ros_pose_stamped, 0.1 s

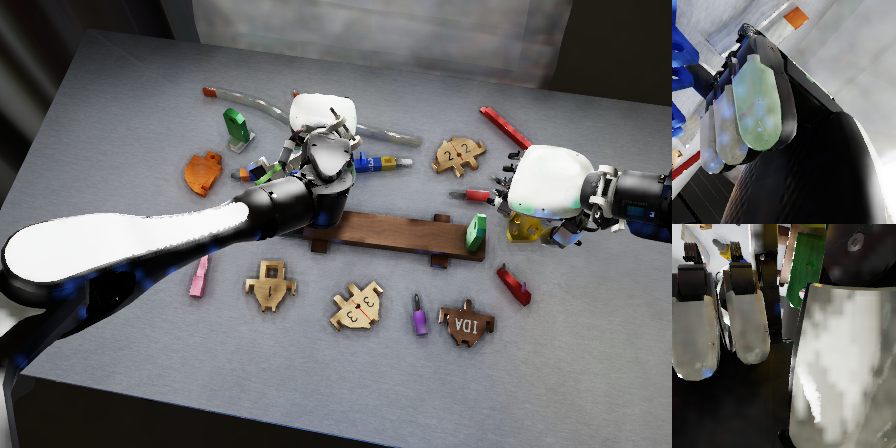R 501 -215 40, -30 17 -94, -51 -86 0, 45, tips 39 108 69, 42 40 79, 24 77 -1, 40 74 -13, 55 71 -26. L 573 76 17, 8 -33 -94, 97 23 0, 39, tips 20 -103 84, 22 -41 90, 15 -74 13, 32 -73 3, 49 -72 -7. Camera 152 16 750, 40 6 -92, 14 -99 0
right_pose: {position: {x: 0.5011, y: -0.2154, z: 0.0405}, orientation: {x: -0.949, y: 0.261, z: 0.170, w: 0.045}}
right_gripper: {position: 0.0448}
right_thumb: {thumb_x: 0.0386, thumb_y: 0.1078, thumb_z: 0.0693}
right_index: {index_x: 0.0418, index_y: 0.0402, index_z: 0.0792}
right_middle: {middle_x: 0.0239, middle_y: 0.0770, middle_z: -0.0006}
right_ring: {ring_x: 0.0396, ring_y: 0.0741, ring_z: -0.0134}
right_little: {little_x: 0.0548, little_y: 0.0712, little_z: -0.0260}
left_pose: {position: {x: 0.5731, y: 0.0760, z: 0.0174}, orientation: {x: 0.611, y: 0.772, z: -0.107, w: 0.138}}
left_gripper: {position: 0.0395}
left_thumb: {thumb_x: 0.0198, thumb_y: -0.1032, thumb_z: 0.0836}
left_index: {index_x: 0.0216, index_y: -0.0410, index_z: 0.0898}
left_middle: {middle_x: 0.0155, middle_y: -0.0736, middle_z: 0.0135}
left_ring: {ring_x: 0.0320, ring_y: -0.0734, ring_z: 0.0028}
left_little: {little_x: 0.0491, little_y: -0.0724, little_z: -0.0068}

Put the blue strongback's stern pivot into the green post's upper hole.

right_pose: {position: {x: 0.5011, y: -0.2153, z: 0.0405}, orientation: {x: -0.949, y: 0.260, z: 0.170, w: 0.045}}
right_gripper: {position: 0.0000}
right_thumb: {thumb_x: 0.0386, thumb_y: 0.1080, thumb_z: 0.0693}
right_index: {index_x: 0.0418, index_y: 0.0401, index_z: 0.0792}
left_pose: {position: {x: 0.5729, y: 0.0749, z: 0.0103}, orientation: {x: 0.614, y: 0.770, z: -0.106, w: 0.137}}
left_gripper: {position: 0.0362}
left_thumb: {thumb_x: 0.0197, thumb_y: -0.1038, thumb_z: 0.0837}
left_index: {index_x: 0.0215, index_y: -0.0404, index_z: 0.0900}
